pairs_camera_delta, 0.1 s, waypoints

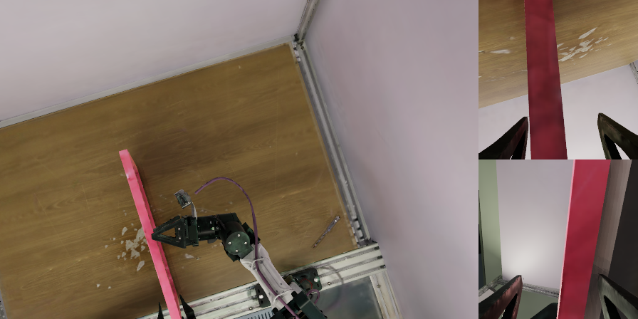R -192 174 897, -96 7 -26, -26 7 96, 54. L -191 402 1075, -38 -66 64, -92 27 -28, 50. Camera 1233, 0 -8 -100

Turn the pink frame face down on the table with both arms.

R: position x=-5 y=+0 z=+27 rotation rx=-6.2 ry=+5.1 rz=-1.9 grip=+1 | L: position x=+3 y=-3 z=-1 rotation rx=+0.7 ry=+1.2 rz=+0.1 grip=+1
